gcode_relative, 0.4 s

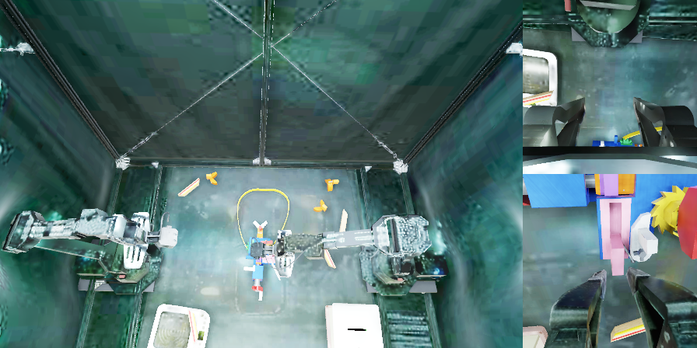R 12 -77 83, 1 4 -100, 100 -4 1, 17. L 2 336 276, 1 -9 -100, 100 2 1, 51. Camera -226 20 1231, 44 -2 -90, 1 -100 2

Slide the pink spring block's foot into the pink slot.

T1 G91 G1 X-1.2 Y-3.9 Z0.4 A12.8 B-0.1 C-0.2 S4.4
T2 G91 G1 X0.0 Y0.0 Z0.0 A0.0 B0.0 C0.0 S52.2
